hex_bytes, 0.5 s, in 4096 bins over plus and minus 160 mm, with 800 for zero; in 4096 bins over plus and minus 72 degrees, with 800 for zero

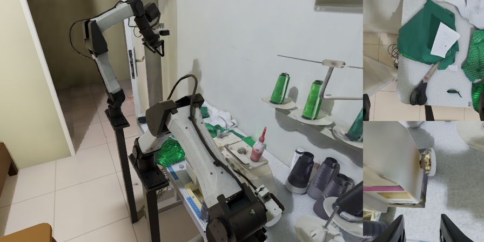R 173 490 338, 54 62 57, 52 28 -81, 34. L -124 262 1161, 40 89 21, 50 -2 -86, 98. Camera 659, 0 51 86, 100 0 0

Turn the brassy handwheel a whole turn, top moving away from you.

67E925B4B86C92C700A5E800800800800800800000
